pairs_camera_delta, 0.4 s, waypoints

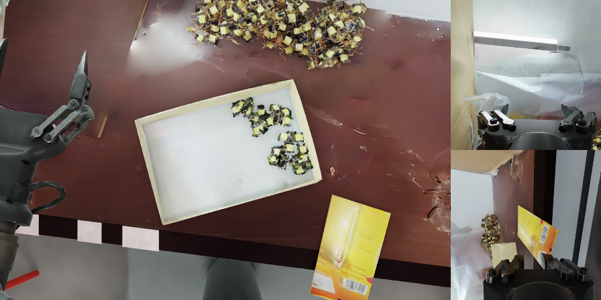R 182 249 651, -10 -88 47, -3 48 88, 29. L -198 -110 486, 15 -94 29, 99 15 -1, 89. Camera 708, 0 -4 -100

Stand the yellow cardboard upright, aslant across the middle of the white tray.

R: position x=+14 y=+20 z=+34 rotation rx=+19.0 ry=+0.0 rz=-9.7 grip=+1
